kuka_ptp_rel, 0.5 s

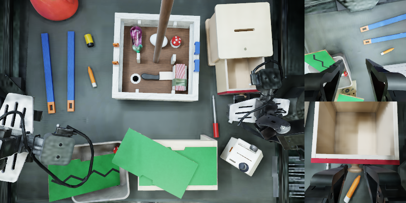R joints 17 -18 59 -31 57 123, 33 -277 57, 43 4 -90, 9 -100 0, 26. L joints -13 -22 26 -1 85 -4, -50 243 208, 0 0 -100, 98 -17 0, 42. Camera -2 3 701, 3 -3 -100, 0 -100 3

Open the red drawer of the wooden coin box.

R: PTP_REL {A1 1.12, A2 0.17, A3 -0.03, A4 0.25, A5 0.28, A6 0.93}
R: GRIP(0.0)
L: GRIP(42.3)
